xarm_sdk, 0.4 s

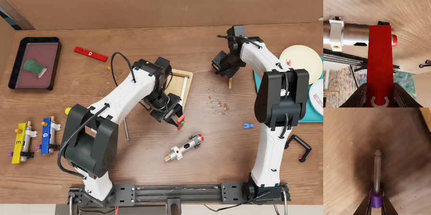R 494 -192 16, 16 22 -96, -66 -70 -27, 12. L 238 -7 130, -44 -54 -72, 71 -70 9, 26. Camera 63 38 795, 33 2 -95, -2 -100 -3
right.set_servo_cartesian([494.3, -192.2, 16.0, -164.3, 1.9, -42.8])
right.set_gripper_position(106)
left.set_servo_cartesian([237.8, -7.1, 130.2, 173.2, 43.9, 40.8])
left.set_gripper_position(233)

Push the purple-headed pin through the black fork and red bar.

right.set_servo_cartesian([494.0, -193.2, 18.0, -164.5, 1.4, -42.7])
right.set_gripper_position(0)
left.set_servo_cartesian([221.3, -8.2, 132.5, 161.5, 28.3, 19.5])
left.set_gripper_position(0)
